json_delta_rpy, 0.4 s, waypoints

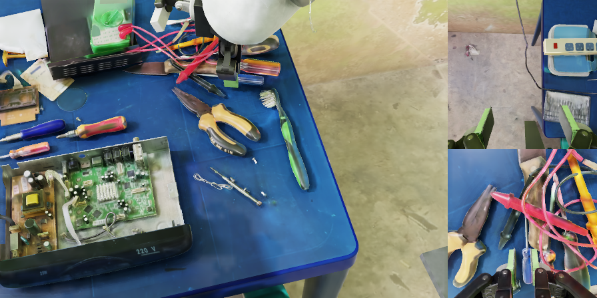R 447 -215 25, 0 1 -100, 91 -42 0, 22. L 350 530 400, 47 -2 -88, 0 -100 3, 87. Camera -109 -53 709, 52 -14 -85, -27 -96 -1

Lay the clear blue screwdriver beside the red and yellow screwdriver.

{"right": {"position": {"x": 0.7, "y": -1.2, "z": -0.6}, "rotation": {"roll": -0.5, "pitch": -0.2, "yaw": 0.0}}}
